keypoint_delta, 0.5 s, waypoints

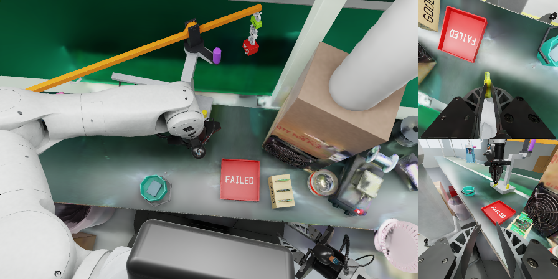R 195 770 -25, -66 51 55, 64 0 77, 36. L -27 809 216, 13 99 -5, -95 11 -30, 13. Camera 907, 0 96 28, 100 0 0

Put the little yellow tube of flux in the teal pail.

R500500500503500503497500496 L392516426501496484475498448
